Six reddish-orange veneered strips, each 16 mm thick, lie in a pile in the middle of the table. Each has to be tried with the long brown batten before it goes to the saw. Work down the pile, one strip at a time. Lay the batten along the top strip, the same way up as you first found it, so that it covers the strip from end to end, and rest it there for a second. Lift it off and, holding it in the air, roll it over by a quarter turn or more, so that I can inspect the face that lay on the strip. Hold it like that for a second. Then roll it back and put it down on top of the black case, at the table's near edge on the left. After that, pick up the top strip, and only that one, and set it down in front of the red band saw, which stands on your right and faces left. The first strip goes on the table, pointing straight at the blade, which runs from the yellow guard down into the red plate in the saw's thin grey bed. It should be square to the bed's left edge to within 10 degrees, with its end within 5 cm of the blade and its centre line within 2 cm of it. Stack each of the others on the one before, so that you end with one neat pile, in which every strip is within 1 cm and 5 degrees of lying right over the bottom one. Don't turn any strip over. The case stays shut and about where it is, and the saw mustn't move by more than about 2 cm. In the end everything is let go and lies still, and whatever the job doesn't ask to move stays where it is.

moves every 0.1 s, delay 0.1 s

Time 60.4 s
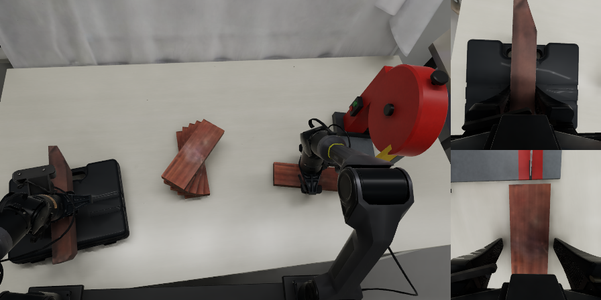C564 R584717334524597501494502400099 L420700303490594534597501526040

R496453500499500503500 L507464503500503500490
R494456500499500504500 L516445510502506499490
R494467499499499503500 L542446523504514498490
R495476498 L563456531503521498490
R496485498 L577472536503525498490
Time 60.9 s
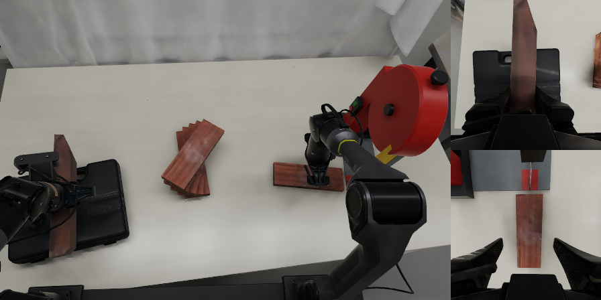C564 R583702334522598500495501400099 L427687306492594533599503516040

R496490499 L582483538502526499490
R496493500 L584488538502526499490
R496493501 L585488538502526498490
R496493501 L585487538502527498490
R497495501 L585486538502527498490
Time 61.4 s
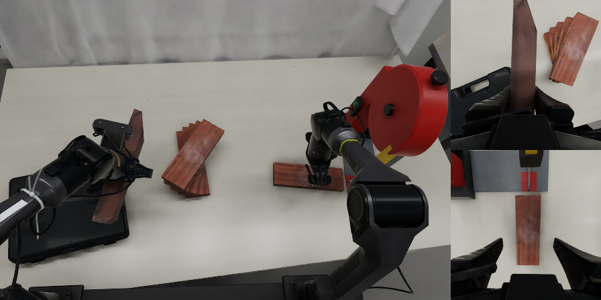C564 R582700334521598499494500400099 L460684323505594533598502479040

R498497501 L582487536502525498490
L580488534501522498490
L567497528501514498490
L556506523501508498490
L534512514502503497490
